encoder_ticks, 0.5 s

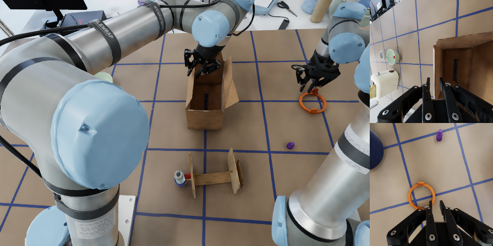R joints 73 -67 102 -118 -90 -182, 566 -410 66, -13 3 -99, 26 97 0, 26. L joints -119 -120 -76 -87 112 -29, 544 44 189, 0 43 -90, -3 -90 -43, 30. Camera 1 -2 775, 49 10 -87, 6 -100 -8
2881,1285,3211,704,1024,-19,26,700,686,1187,1063,3326,1716,30

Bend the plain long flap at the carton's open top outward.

2881,1285,3211,704,1024,-19,25,700,688,1176,1075,3333,1715,0
